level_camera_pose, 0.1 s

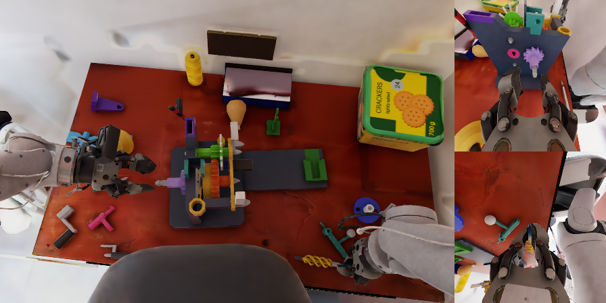R 274 812 43, -10 99 -10, -15 -12 -98, 6. L -167 707 218, 95 31 -3, 1 -12 -99, 36. Camera 852, 0 93 37, 100 0 0
R568703261490599490485488402006 L458677304595531497501488401036

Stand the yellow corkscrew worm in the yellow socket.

R568697267492600497492496400000 L456677309592539492493498400036
